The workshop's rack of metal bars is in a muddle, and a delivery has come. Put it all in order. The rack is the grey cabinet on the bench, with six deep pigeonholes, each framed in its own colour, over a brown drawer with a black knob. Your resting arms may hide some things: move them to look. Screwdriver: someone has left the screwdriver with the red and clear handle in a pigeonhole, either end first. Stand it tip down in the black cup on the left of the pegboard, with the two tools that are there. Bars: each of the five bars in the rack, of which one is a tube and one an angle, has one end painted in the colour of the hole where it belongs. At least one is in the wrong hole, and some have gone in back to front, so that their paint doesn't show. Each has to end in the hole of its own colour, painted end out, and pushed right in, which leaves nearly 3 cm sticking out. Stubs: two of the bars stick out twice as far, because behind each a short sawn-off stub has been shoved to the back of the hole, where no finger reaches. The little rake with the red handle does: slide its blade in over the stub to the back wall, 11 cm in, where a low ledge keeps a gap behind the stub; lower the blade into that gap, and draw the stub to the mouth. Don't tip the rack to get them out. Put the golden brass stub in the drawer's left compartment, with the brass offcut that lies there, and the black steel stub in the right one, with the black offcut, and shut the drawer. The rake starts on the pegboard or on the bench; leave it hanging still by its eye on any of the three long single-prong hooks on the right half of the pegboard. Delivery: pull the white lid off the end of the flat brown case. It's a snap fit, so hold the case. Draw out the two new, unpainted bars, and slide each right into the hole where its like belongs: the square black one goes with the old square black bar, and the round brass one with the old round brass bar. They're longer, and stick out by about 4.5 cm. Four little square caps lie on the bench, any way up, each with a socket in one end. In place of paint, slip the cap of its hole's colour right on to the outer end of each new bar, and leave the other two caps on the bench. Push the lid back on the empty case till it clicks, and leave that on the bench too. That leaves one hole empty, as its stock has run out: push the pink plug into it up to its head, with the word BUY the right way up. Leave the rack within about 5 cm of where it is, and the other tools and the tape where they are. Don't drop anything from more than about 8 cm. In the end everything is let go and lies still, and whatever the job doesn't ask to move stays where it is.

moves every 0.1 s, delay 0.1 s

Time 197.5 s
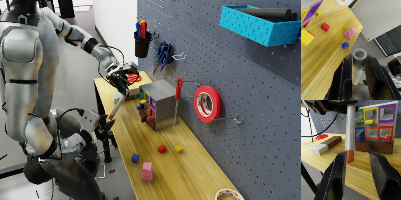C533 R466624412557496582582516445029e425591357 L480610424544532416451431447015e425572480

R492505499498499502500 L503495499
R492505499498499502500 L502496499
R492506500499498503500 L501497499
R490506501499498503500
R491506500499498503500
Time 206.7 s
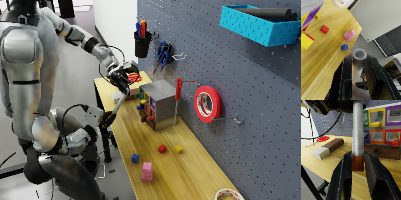C533 R468623418556494583582517445015e427592360 L480608424545531416450431448015e426572480

R495506499 L500500500500500500518
R496505499 L502500500500499500513
R497502500 L503501502
R497501500 L503501502
R497500500 L503501502
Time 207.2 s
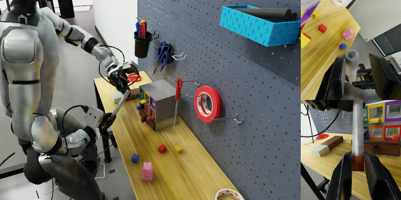C533 R467625417556497583582517445015e427592360 L479608423544530415450430449032e425571480

R498500501 L504500502
R498500501 L497496515
R498500501 L491491527
R498500501 L490490525
R498502502496502505490 L495482519
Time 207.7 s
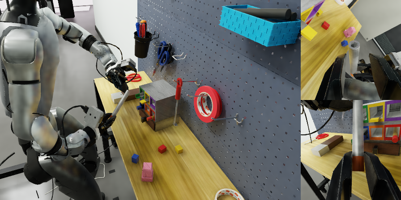C533 R467625417557498582581517445015e427592358 L476607430544531416451430448032e422568482

R499505503492505511490 L498475518
R497505507489505515490 L498471522
R496503511490504515490 L498473519
R497502508493502510490 L501480513
R497502508493503510490 L503488507
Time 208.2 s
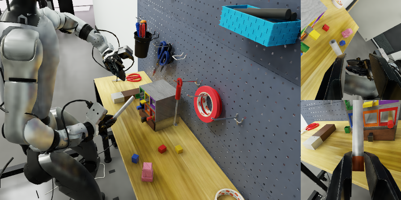C533 R468628418562520576572523435015e427589352 L474597437544531416451430449032e418560486

R498505506490505513490 L504494504
R498505506489506516490 L504497504
R499505506489506517490 L504498504
R501505506489506516490 L504498504
R502505506488506516490 L503499503
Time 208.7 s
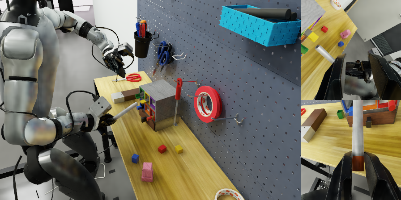C533 R468632419561546565561525425015e429588351 L474596437544530415450430449032e418559486

R505503505491505513490 L502500503
R507500505494503509490 L502500502
R509498504496502506490 L501500502
R510497503497502505490
R510497504498503505490 Le497505499
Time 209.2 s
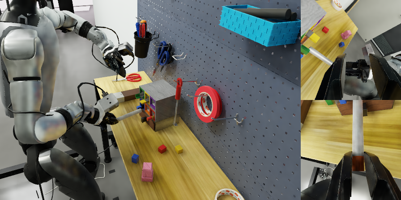C533 R470634420556563554553523419015e434589353 L475596438545530416450430449032e418559486

R510497505498503505490 Le497506499
R508496504499502503490
R506496502
R504496502 L500502500
R505495503 L500503500
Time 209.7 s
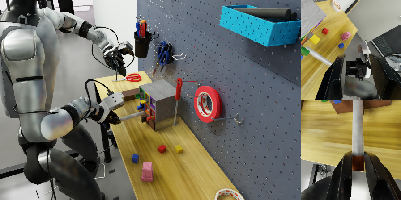C533 R472635420553568551550524417015e436589355 L475595438545529416450430449032e417560486

R505495503 L500502500
R504495503
R504495502
R505495502
R504495502
R504495503
R504495503
R504495503
R504495502
R504495502
R504495502
R504495503
R503495503
R502497502
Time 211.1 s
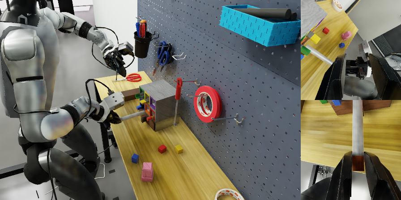C533 R473634421554567551550524417015e436589355 L475595438545530416451430448032e417560486

R502497501
R502498501
R502498501
R502498501
R502498503
R503497506501501501490
R507498507
R509499505
R509500503
R509500504
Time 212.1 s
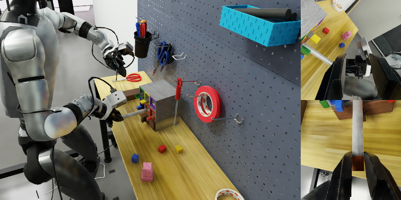C533 R475633423554567551549525417015e438590357 L475595438545530416451430448032e417560486

R509500504
R509500504
R507500504
R505499502
R503499501
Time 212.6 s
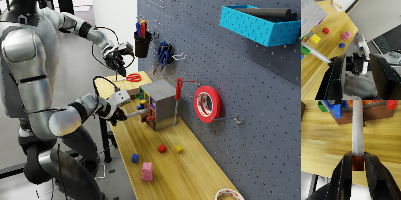C533 R478633425554567551549525416015e440590359 L475595438545530416451430448032e417560486

hold
hold
hold
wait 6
R513501508
R525502514499500501490
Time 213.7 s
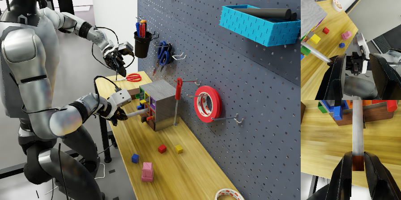C533 R479633425554567551549525417015e442590360 L475595438545530416451430448032e417560486

R526504514
R522507510498501503490
R519506508498501503490
R518505508
R515505505
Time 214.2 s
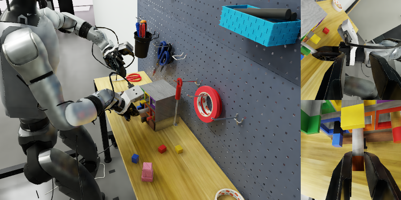C533 R490633432553568551549525416015e449589368 L475595438545530416451430448032e417560486

R512505504
R509505501
R507504501
R507504501
R505504500
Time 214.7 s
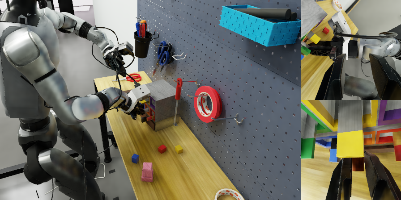C533 R494634435553568551549525416015e452588372 L475595438545530416451430448032e417560486

R505504500
R506504500
R506504500
R503504498
R502504497
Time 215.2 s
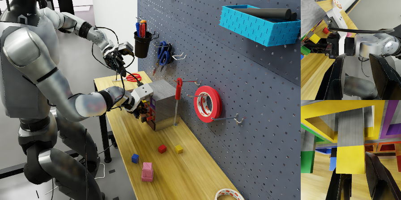C533 R496634436553568551549526416015e453587374 L475595438545530416451430448032e417560486

R501504497
R501504497
R501503497
R501503497
R501503497
R501503497
R501503497
R501504497
R501504497
R501503497
R501503497
R501503497498500501515
R501504497498500501515
R501502498498500500511
R502499499
